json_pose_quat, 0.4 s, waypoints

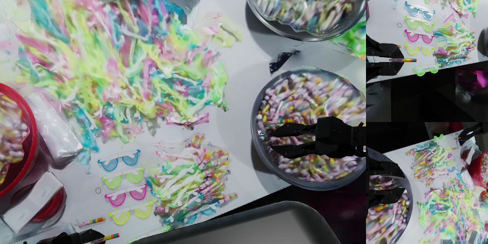R 227 -269 151, 24 56 -80, 92 -40 0, 27. L 105 246 80, 0 -45 -89, -100 0 0, 9. Camera 152 4 959, 23 -6 -97, -26 -97 0
{"right": {"position": [0.227, -0.269, 0.151], "rotation": [0.174, -0.792, -0.521, -0.268], "gripper": 0.027}, "left": {"position": [0.105, 0.246, 0.080], "rotation": [0.164, 0.687, -0.689, 0.161], "gripper": 0.009}}

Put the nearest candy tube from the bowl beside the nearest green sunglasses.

{"right": {"position": [0.229, -0.325, 0.144], "rotation": [0.164, -0.815, -0.484, -0.275], "gripper": 0.028}, "left": {"position": [0.103, 0.284, 0.042], "rotation": [0.162, 0.688, -0.689, 0.160], "gripper": 0.003}}
